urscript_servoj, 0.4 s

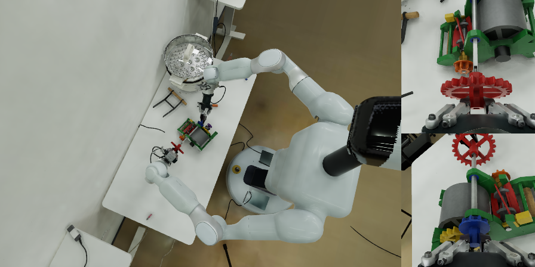R joints 13 54 -86 49 79 -13 -67, 518 -131 87, -12 79 -60, 78 -30 -55, 16. L joints 1 -63 36 -50 -2 -11 71, 605 88 87, -1 -54 -84, -91 35 -21, 19. Camera 390 213 1336, 9 -21 -97, -93 -37 0
servoj([0.2256, 0.9372, -1.5002, 0.8503, 1.3716, -0.2307, -1.1764]) # right
rq_move(211) # right
servoj([0.0171, -1.1038, 0.6337, -0.8759, -0.0272, -0.1901, 1.2351]) # left
rq_move(200) # left

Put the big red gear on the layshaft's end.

rq_move(255) # right
servoj([0.0069, -1.0993, 0.6698, -0.8978, -0.0457, -0.1733, 1.2151]) # left
rq_move(255) # left
